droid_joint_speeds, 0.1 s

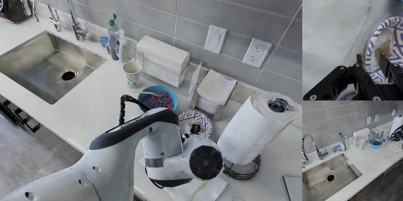R joints -71 56 42 -95 -1 155 19, 648 -378 57, 51 23 -83, 76 32 56, 34. Camera 290 -451 724, 51 36 -78, 58 -81 0

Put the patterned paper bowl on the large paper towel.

[0.06, 0.05, -0.03, 0.06, 0.01, 0.02, 0.01, 0.61]
